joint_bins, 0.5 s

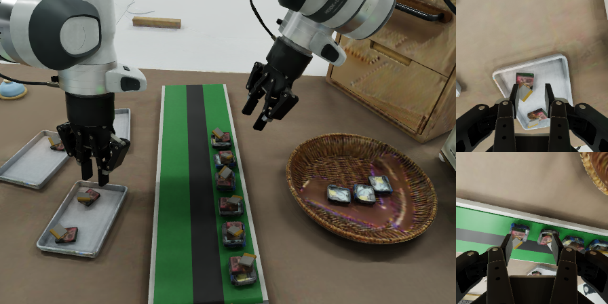R joints -4 25 22 -98 20 118 77, 590 -86 101, -16 42 -90, -93 -36 -1, 52. L joints -28 7 5 -122 -2 115 5, 463 207 53, -23 9 -97, -40 -91 1, 34. Camera 6 -17 516, 75 -3 -66, -1 -100 3

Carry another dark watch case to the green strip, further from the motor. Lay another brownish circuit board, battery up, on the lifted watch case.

116 129 128 133 117 101 83 149 128 127 127 127 128 130 130 99
